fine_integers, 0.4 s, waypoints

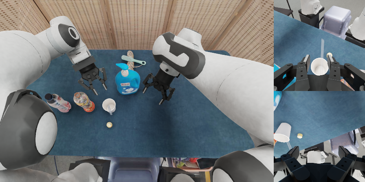R 401 -51 211, -55 34 -76, -53 -85 1, 85. L 411 201 226, -59 -47 -66, -62 79 -2, 39. Camera 158 2 881, 37 3 -93, 10 -99 1
40084,-5103,21145,-26787,7713,9839,8497,41059,20133,22567,7446,-21932,3626,3858

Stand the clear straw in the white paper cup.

40071,-5102,21144,-26744,7661,9881,8500,40650,20388,23065,7491,-21846,3366,3799
